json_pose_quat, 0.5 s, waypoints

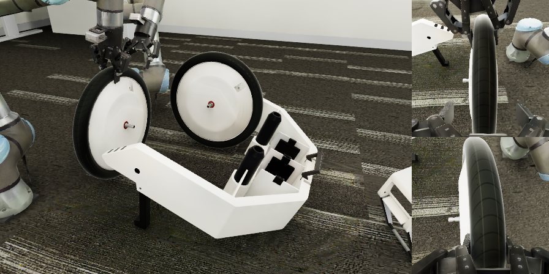R 251 -78 378, -19 4 -98, -98 4 19, 45. L 258 63 373, -2 -64 -77, -100 4 0, 87. Camera 888 -900 707, -30 82 -49, 94 35 0
{"right": {"position": [0.251, -0.078, 0.378], "rotation": [0.057, 0.688, -0.719, -0.079], "gripper": 0.045}, "left": {"position": [0.258, 0.063, 0.373], "rotation": [0.243, 0.652, -0.679, 0.236], "gripper": 0.087}}

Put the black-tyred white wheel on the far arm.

{"right": {"position": [0.251, -0.078, 0.376], "gripper": 0.006}, "left": {"position": [0.256, 0.028, 0.329], "rotation": [0.248, 0.652, -0.677, 0.235], "gripper": 0.070}}
